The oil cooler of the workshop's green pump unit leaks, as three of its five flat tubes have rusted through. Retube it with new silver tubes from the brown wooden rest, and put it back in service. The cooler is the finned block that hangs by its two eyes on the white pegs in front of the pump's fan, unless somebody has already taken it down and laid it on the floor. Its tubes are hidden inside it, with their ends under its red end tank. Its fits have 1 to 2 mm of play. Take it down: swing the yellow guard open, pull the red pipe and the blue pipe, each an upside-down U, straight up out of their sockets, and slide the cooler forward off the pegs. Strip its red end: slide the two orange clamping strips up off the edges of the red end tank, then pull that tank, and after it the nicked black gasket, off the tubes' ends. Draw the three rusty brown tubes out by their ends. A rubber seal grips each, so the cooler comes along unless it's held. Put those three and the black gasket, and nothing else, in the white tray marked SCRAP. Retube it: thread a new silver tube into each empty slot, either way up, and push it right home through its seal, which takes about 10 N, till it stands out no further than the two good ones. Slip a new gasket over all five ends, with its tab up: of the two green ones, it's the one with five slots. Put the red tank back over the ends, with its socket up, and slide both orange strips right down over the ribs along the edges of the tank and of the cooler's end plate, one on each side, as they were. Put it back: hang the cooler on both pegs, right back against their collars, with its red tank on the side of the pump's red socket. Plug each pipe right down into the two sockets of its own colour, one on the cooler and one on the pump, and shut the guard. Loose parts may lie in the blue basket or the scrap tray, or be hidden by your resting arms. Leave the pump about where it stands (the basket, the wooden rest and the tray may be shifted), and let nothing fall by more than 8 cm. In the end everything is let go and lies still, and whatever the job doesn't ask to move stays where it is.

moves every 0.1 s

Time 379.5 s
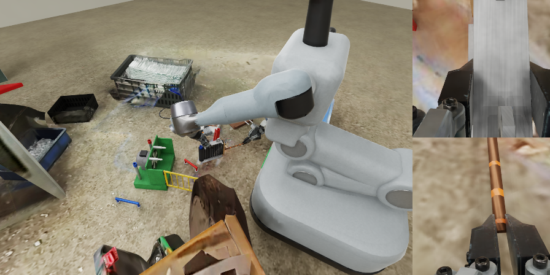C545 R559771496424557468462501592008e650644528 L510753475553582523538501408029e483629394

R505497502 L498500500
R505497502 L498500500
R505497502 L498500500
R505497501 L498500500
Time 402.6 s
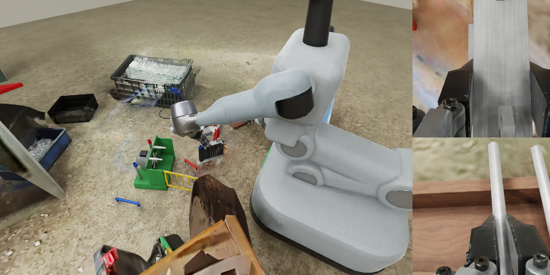C545 R566770561453558567582500557008e658656507 L510753475553582523538501408029e483629394

R496486493500496500500
R498488494500497500500
R497492490500495500500
R495495486500493500500
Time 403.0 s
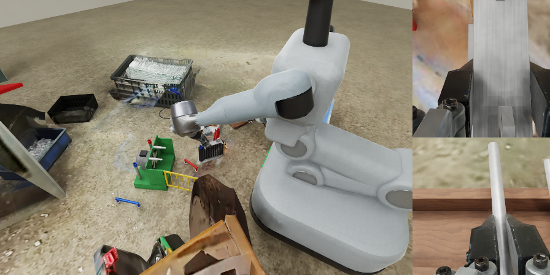C545 R565766559450558565579500561008e661652508 L510753475553582523538501408029e483629394

R496496485500492500500
R496497484500492500500
R497497486500493500500
R496497485500492500500
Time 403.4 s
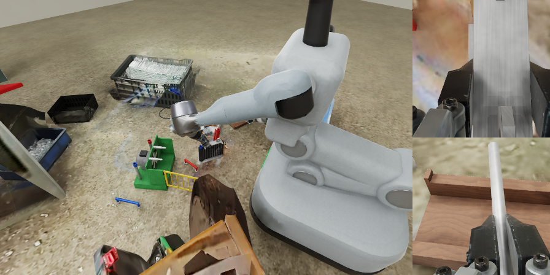C545 R563764553443558558571500570008e663649511 L510753475553582523538501408029e483629394

R495497485500492500500
R496498485500492500500
R496498484500492501500
R497498486500493500500
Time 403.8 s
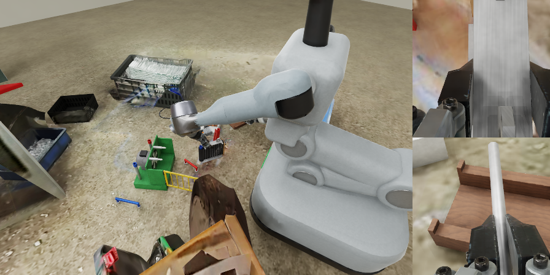C545 R562763548437558552564500577008e664647512 L510753475553582523538501408029e483629394

R497499486500493500500
R495499485500492500500
R496499484500492500500
R496499484500492500500
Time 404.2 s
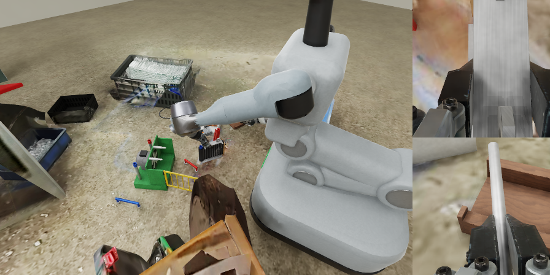C545 R560763541431558544554500584008e664645514 L510753475553582523538501408029e483629394

R497500486500493500500
R497500486500493500500
R496500485500492500500
R496500485500492500500
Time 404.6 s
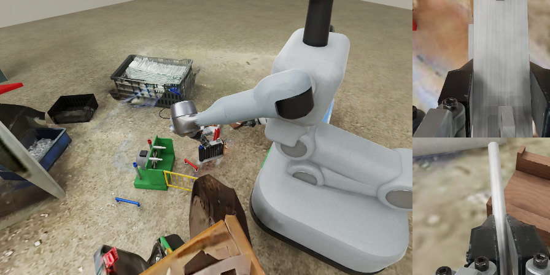C545 R559763536428558538546500589008e664644516 L510753475553582523538501408029e483629394

R496500485500492501500
R495500488500493501500
R496501488501493500500
R496501488501492500500
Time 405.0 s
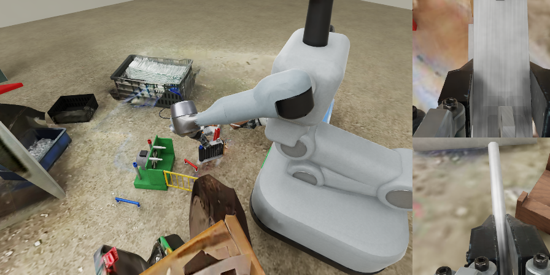C545 R557763530424557530537501593008e664643517 L510753475553582523538501408029e483629394

R496502486500492500500
R496501487500492500500
R496501488500493500500
R496502489501493500500
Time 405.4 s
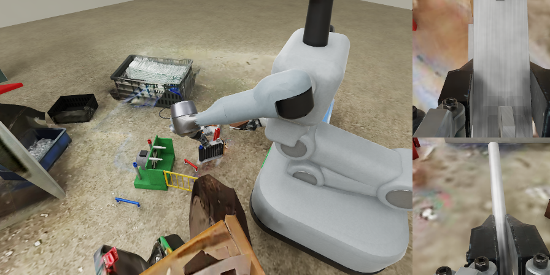C545 R555763524421557520525501597008e663643518 L510753475553582523538501408029e483629394

R496503487501492500500
R496503487500492500500
R496503487500492500500
R497502489501493500500
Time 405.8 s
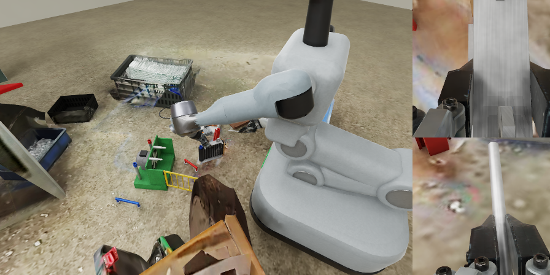C545 R554764518419557511514501599008e662643519 L510753475553582523538501408029e483629394

R497503489501493500500
R496504488500492500500
R496504487500492500500
R496503487501492500500
